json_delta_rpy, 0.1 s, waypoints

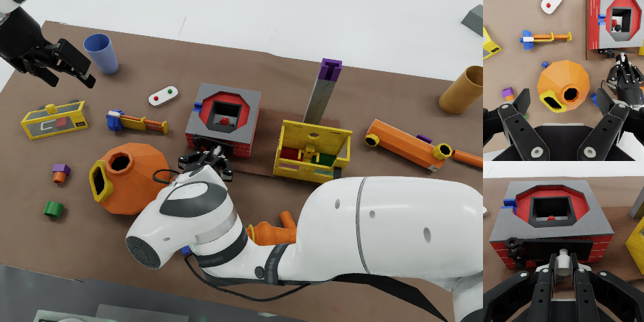R 494 128 84, 85 -12 -51, -12 -99 3, 21. L 478 390 299, 12 -23 -97, -6 -97 23, 88. Camera 140 4 763, 45 8 -89, 19 -98 1

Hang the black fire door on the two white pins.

{"right": {"position": {"x": 0.7, "y": -2.3, "z": 3.5}, "rotation": {"roll": 0.4, "pitch": -0.7, "yaw": -0.3}, "grip": 0.00}, "left": {"position": {"x": 0.2, "y": -0.1, "z": 0.3}, "rotation": {"roll": -0.1, "pitch": 0.0, "yaw": 0.4}}}
